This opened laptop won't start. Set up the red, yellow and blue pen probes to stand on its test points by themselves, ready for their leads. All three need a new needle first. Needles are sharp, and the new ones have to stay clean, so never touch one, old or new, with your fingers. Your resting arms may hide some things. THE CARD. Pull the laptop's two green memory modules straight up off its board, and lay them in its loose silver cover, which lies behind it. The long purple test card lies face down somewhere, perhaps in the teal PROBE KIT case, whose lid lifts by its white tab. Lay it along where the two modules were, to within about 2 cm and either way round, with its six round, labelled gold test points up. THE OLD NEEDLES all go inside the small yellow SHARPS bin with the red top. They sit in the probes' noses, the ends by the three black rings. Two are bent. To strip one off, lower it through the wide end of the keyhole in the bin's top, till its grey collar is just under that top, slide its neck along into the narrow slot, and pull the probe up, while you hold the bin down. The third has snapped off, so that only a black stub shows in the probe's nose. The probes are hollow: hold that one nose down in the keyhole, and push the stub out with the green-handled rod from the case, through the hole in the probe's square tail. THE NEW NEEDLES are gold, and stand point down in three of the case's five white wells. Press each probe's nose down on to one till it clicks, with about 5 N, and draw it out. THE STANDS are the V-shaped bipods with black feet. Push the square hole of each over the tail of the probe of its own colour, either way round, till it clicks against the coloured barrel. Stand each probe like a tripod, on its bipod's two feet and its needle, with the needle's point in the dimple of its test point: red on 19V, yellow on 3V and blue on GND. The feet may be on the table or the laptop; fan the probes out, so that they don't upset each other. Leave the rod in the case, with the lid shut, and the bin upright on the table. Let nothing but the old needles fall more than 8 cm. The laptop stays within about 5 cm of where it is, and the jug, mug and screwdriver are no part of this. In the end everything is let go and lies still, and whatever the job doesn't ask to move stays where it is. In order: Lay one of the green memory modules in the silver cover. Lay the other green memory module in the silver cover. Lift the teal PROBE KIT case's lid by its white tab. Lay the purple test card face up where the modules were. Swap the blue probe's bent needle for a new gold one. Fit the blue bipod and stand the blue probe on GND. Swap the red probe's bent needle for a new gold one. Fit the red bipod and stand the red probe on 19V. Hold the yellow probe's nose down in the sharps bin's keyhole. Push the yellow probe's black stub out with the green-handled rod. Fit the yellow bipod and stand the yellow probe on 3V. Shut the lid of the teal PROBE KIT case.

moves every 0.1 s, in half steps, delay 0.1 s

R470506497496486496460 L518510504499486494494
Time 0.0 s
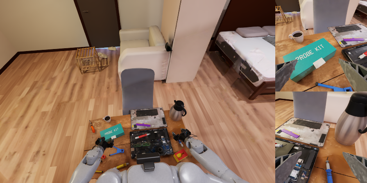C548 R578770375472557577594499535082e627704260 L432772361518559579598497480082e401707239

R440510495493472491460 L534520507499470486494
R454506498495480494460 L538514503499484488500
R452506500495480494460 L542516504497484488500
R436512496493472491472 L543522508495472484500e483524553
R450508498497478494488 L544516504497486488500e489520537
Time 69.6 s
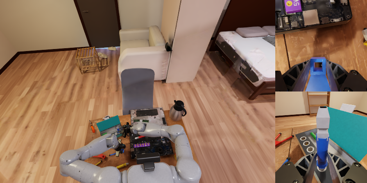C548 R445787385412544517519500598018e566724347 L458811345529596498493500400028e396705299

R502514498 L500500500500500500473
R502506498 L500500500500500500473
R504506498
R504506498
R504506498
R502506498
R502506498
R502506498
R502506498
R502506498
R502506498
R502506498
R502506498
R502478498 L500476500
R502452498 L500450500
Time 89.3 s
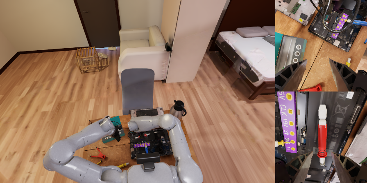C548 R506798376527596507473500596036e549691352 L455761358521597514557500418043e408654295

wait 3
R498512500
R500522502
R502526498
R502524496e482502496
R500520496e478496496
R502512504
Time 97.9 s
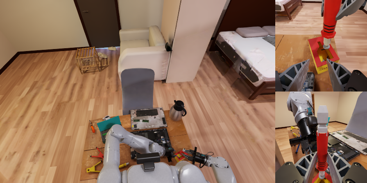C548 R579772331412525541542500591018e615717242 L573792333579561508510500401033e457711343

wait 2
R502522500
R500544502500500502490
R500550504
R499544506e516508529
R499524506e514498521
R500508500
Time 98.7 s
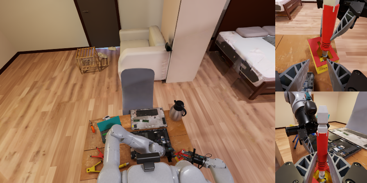C548 R579781331412524541542501591018e617720246 L573792333579561508510500400033e458711343

R521500512
R538500521
R542500526 L530502503
R538498521e525486538 L560504505
R533498519e525480536 L566502504
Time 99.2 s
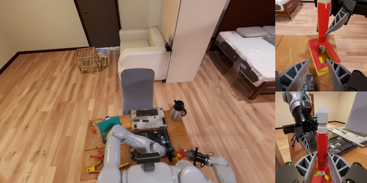C548 R586782334412524541542501591018e619720251 L577793334578562508510500400033e460712342

R517504508 L562508503
R504502500 L556512505
L546508502e531532487
Re511484511 L524514502e513530489
Re513480513 L508520501
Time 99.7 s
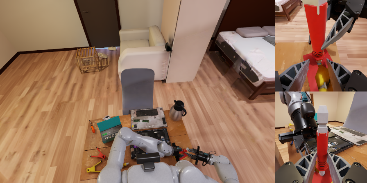C548 R589782336412524541542501591018e622717255 L590796335578562507509500400033e471717341

R498502496 L500514500
L498508500
R500492502 L496508500
R500482502 L494508499
R500480502 L494508499
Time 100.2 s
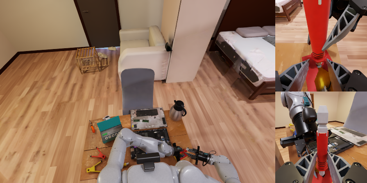C548 R589781335412525540542501591018e624715256 L591797335579561508510500400033e472719340

R500482502 L494508499
R500486500e508476505 L494506499
R500492500e509478509 L494506499
R500494498 L494506499e492512495
R500490500 L494506499e492514495
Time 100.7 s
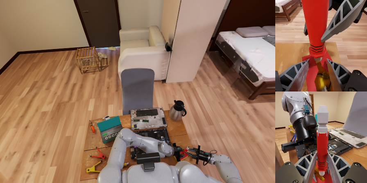C548 R589778336412524540542501591018e624711256 L591797335579561508510500400033e472720340

R500488500 L494506499
R500490500 L496506500
R500494500 L496506500
Re505488508 L496506500
Re505488508 L494506499
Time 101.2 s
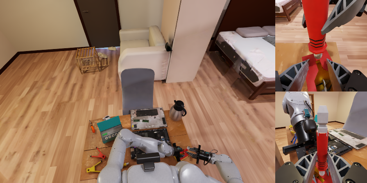C548 R589775336412524541542501591018e624710255 L591797335579560508510500400033e471721339

L494506499
L496506500
L496506500
L494506499
L496506500
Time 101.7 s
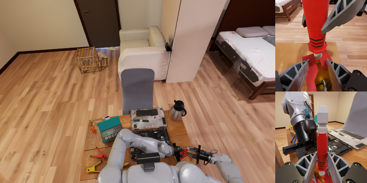C548 R589775336412524541542501591018e625709256 L591797335579560508510500400033e471721339

L496506500
L494506499
L494506499
L496506500
L496506500
L494494499
L494482499
R475484510 L471472506500500504510
R452468518500498500490 L455462512502502502510
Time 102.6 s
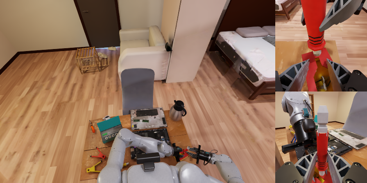C548 R588775336412524541542501591018e625709256 L589796334578563507509499400035e469720340

R442458517 L444458517502502500506
R461472511500496500490 L461468513e451484506
R459474511e502488500 L459474515500504502500e452486502
R448468518500496500490 L447476513500506504500
R438462517 L438474525502504504500
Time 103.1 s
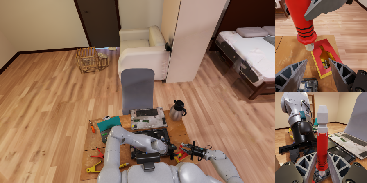C548 R576767341411524539540501591018e625706254 L575791336575566504506500400043e457714342

R459474513 L456480516
R457476510500496500490 L454482516502504502500
R448472516 L445480513500506504500
R436466519502494500490 L434478524502506504500e439474489
R455476512 L456482518e455486490
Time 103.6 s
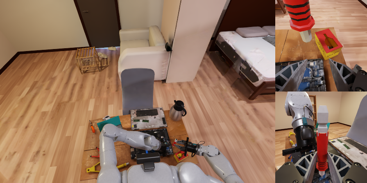C548 R563760345410524537538501592018e626705255 L560788340572570501502499400043e445706342

R455478514 L456480518502502502500
R444476519500496500490 L447478513502506504500
R432472518502494500490 L434480520502506504500
R451480512 L454484516e459486484
R451484510500496500490 L455486514502502502500e459488482
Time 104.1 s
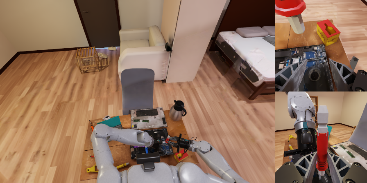C548 R550754349409524534536501593018e628704261 L546786343568573498497499400043e434700338

R440486517500496500490 L445484509502506504500
R428482518502494500490 L434482516503506506500
R449486510500494498490 L457484514
R447490509500494498490 L455488512502504502500e464490477
R438492517 L443488509502506504500e458488472
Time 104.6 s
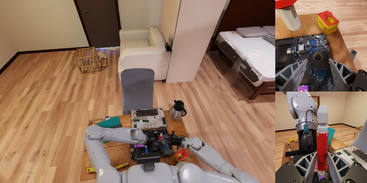C548 R536751353409524532534501594018e630703271 L531784345564576495493499400043e424695334

R427492512500492500490 L434486516504504504500
R447494505500492500490 L457488510
R445498507502494498490 L455490508502504502500
R435502514502496500490 L443490505502508504500
R423502507500492500490 L433492512504506504500
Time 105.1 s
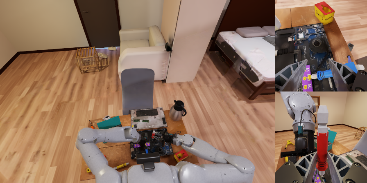C548 R521749357408523532533501595018e630698290 L516783346560579492489499401043e416692327

R446506501500492496490 L455492508e470498471
R446510501500492496490 L453494504502504504500e471502469
R437510511 L444494501502506504500
R425512508500494500490 L435496506504506504500
R446510501500494500490 L455496506
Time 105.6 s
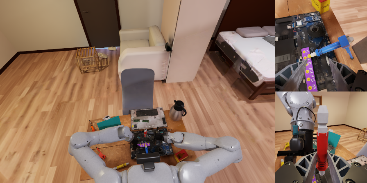C548 R506751361407523529530501595018e624692313 L500784347555583490484499401043e408690320

R446514501500494498490 L453496506504504504500
R437514511500496498490 L442500503504506504500
R427516508500494500490 L434500502504506504500e472504457
R448512504 L453500504e479506468
R448514504500494500490 L455500504504502502500
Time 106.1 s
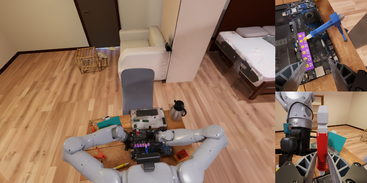C548 R491754363407524526527501596018e612692331 L485785346551585488480499402043e402689312

R437516511 L442504497503506506500
R427520510 L434506498503506506500
R448514504 L456502502504504502500
R448514504500494500490 L454504500504504502500e483510466
R439520511 L442506495504506504500e481514460
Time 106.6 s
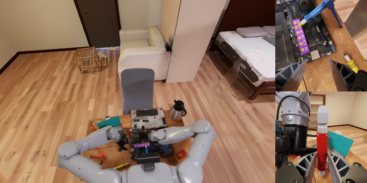C548 R477758365406524524525501597018e599696341 L471788345546588487475499403043e398689304

R427522508 L434510496504504504500
R448516504 L456506500
R448516504500496500490 L454506498504504504500
R439522511502496500490 L444510493503506506500
R429524508 L434512492504506504500
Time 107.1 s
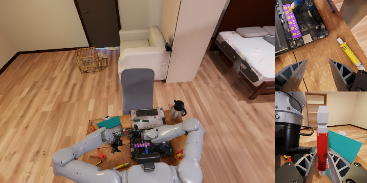C548 R463762368406524523524501597018e587701348 L457791342541590487471499404043e395691296

R449518504 L454508496504504502500
R449518504500496500490 L454508496504502504500
R439524511 L445512491504506504500
R429526510 L435516490503506506500e491518461
R448518504 L454510496504504504500e495516469
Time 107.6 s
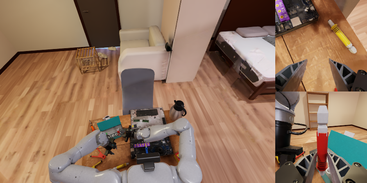C548 R448768371405523521522501598018e573707351 L442795339536592486467499406043e393692289

R448518504500496500490 L458510494504504502500
R439522509 L445514489506506505500
R431526508 L435518486503504506500
R449518504500496500490 L457512490
R460520503 L462510495504504502500
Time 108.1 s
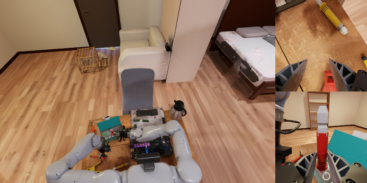C548 R434774372405524519520501598018e559714351 L428800335531594487464499407043e391695282

R465522509 L460510495504506502500
R466524503 L462510493502504502500
R472518502 L470508495504502502500
R478514502 L476506498504502502500
R482510502 L482504498
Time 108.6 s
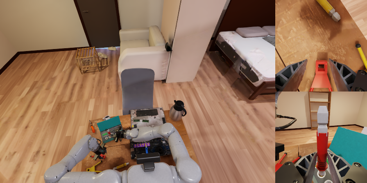C548 R427779373405524518519501598018e551719348 L419803332528595488461499408043e391696278

R486508503 L486502503
R488504503 L488500503502502500500
R492502503 L492500503
R496504502 L496498504
R498508502 L500498504
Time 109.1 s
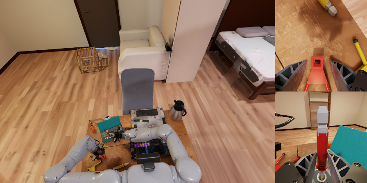C548 R424781374405524518519501598018e547721347 L416804332527595488460499408043e391696278

R500510500 L501496506
R500510500 L501496506
R500506500 L501496506
L501496506
L501496506
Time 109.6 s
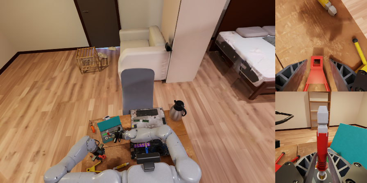C548 R424783374405524518519501598018e547723346 L416804331527595488460499408043e391696278

L502498504
hold
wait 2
R502500500 L502522502
R502500498500498500490 L502540502
R504502498 L499544492498502504500
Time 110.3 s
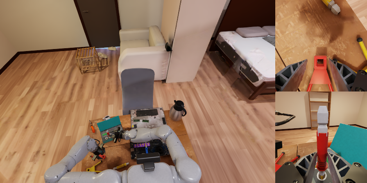C548 R424783374404524518518501598018e547723346 L416806333528595490460502408043e391696279

R504502500 L497534492
R504506500 L499518494
R502508500 L497508494
R502510500 L498504496
R500510498 L498504496
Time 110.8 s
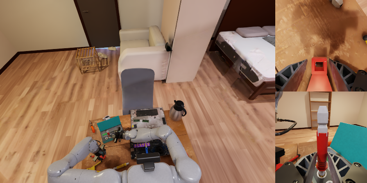C548 R424784374404524517518501598018e547723346 L417811333526596489459501409043e392696283

R498514498 L498502498
R498514498 L498502498
R500514498
R500508498
R500508498 L498502498500500500460
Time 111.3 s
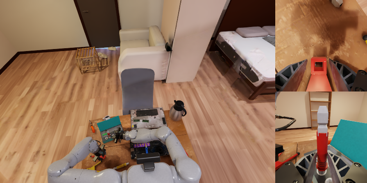C548 R424786374404523517518501598018e546725345 L416811333526596489459500409043e392696283

R500512498 L500500498500500500460
R500516498 L500500500500500500471
R502516496 L500500500500500500473
R502512496 L500500500500500500473
R502508498 L500500500500500500473
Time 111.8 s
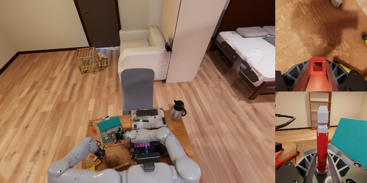C548 R424788374404523517518501598018e545726344 L416812332526596488459500409028e392696283

R502508498
R502506498
R502506498
R502508498
R502506498
R502506498
R502506498
R502506498
R502506498
R502506498
R502506498
R502496498 L500474500
R502484498 L500450500
R500478500 L525442512502490498490
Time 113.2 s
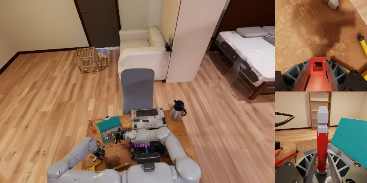C548 R424788373404524517518501598018e545726344 L416809331526596487459499409028e391696281

R498474502 L547444514504482498490
R498474504 L553448513504484500490
R500454504 L557456513502484500490
R500436504 L563460515502482498490
R497424506 L567460514502482500490
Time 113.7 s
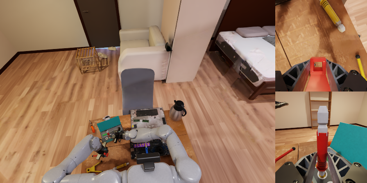C548 R424782373405525517518501598018e548722347 L427796334526596492474499404028e391696275

R499448506 L543474510502490500490
R522464500502496502490 L543472512502494498490
R545472490500492500490 L551464514502486500490
R557468493502490500490 L563456517502486500490
R538474499 L543470512502492500490
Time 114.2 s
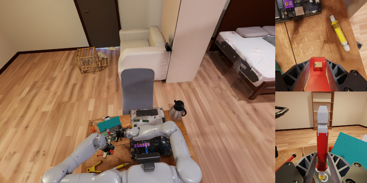C548 R429772371404524513513501599018e556714350 L440789336527596496487499401028e391695276

R545488496502494502490 L539470515502494500490
R560494485500490502490 L549462516502488500490
R573500488500490500490 L558454521504488500490
R551494496502494502490 L541468514502494500490
R551496494500492502490 L539468515502496500490e502504522
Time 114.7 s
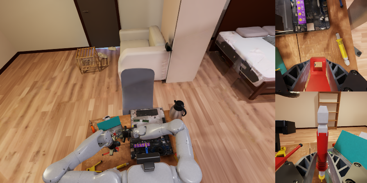C548 R443771367403524505505501600018e568710351 L451780339527596499498499400028e391693281

R560496485500488502490 L547460518502490500490e504504528
R571498488502490500490 L557456515500490500490
R551494494502494500490 L539470513
R551494494502492502490 L539466517504496500490
R560494485502488502490 L547458518502490500490
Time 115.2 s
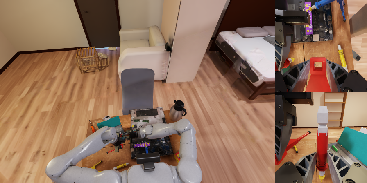C548 R457771363403524496496501600018e578708350 L461772343526597501506499400028e393692289

R571500488500490500490 L554452521502492500490
R549496494500494502490 L537468515
R549496494502494502490 L537466515504496500490
R560496485502488502490 L547458518502490500490
R571498488500488500490 L554452523502492500490
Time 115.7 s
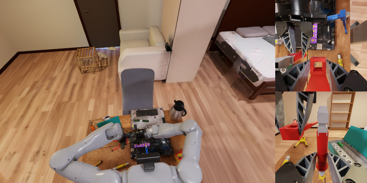C548 R471772358404523486486501599018e587706347 L472762346525597503515499401028e396689298

R549496496 L537468517
R549494494502494502490 L531466519504496502490
R554494485502490502490 L539462517502494502490
R555498493502492500490 L534462521504496504490
R545496494502494502490 L529470519
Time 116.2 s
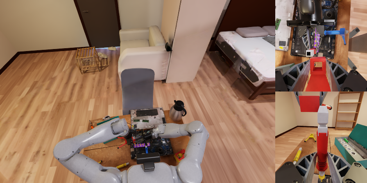C548 R485773354405523477477501597018e595704343 L483753350525597504520499402028e402677307

R530496499502496502490 L519478514502496502490
R514496501 L517488512e521466512
R502494504 L517494510502498502490
R500494504 L517496510502498500490
R500494504 L515498507
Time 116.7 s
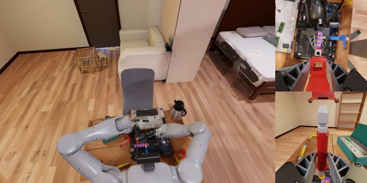C548 R491773353406523475474501597018e598703342 L489749352524597506523500403028e408668311

R500494504 L514498505500498500490e522464506
R500494502 L512498505e528454502
R500494502 L505496510504498504490
R498496502 L509498507
L512498505
